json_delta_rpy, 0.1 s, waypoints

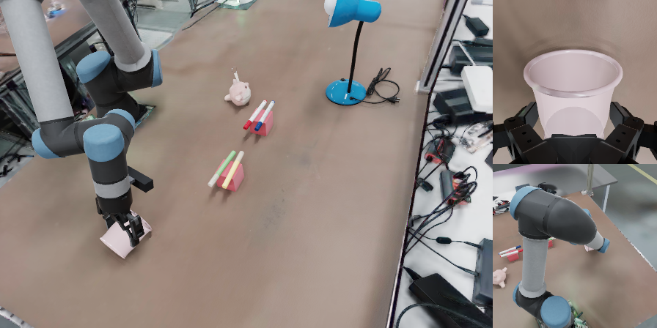R 356 -404 49, -5 -30 -95, 99 -17 0, 85. Camera 882 -603 762, -34 56 -76, 90 42 -11

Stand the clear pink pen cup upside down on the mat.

{"arm": {"position": {"x": 0.1, "y": -0.5, "z": -1.2}, "rotation": {"roll": -0.9, "pitch": 0.1, "yaw": -0.1}}}
